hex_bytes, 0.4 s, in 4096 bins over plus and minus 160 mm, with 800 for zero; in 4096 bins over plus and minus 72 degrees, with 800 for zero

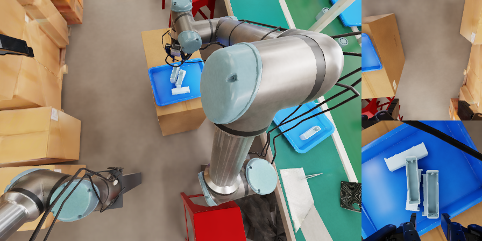R 27 710 544, 0 100 0, -97 0 24, 42. L -394 340 264, -5 87 48, -100 -1 -8, 88. Camera 764, 5 96 28, 100 -6 0

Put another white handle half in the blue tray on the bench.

8017F586880080080085A800800800800800800000
